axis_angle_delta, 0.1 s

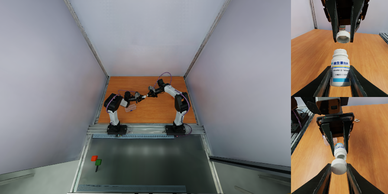R 332 -26 160, -13 85 -51, 99 9 -10, 23. L 325 34 124, 21 -97 -11, -98 -22 3, 27. Camera -162 6 967, 50 0 -86, 0 -100 0

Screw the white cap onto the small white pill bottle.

right position: 0.0 0.0 0.0; gripper: 0.0
left position: 0.0 -0.1 0.4; rotation: -0.46 -0.82 -0.33 1.4; gripper: 0.0
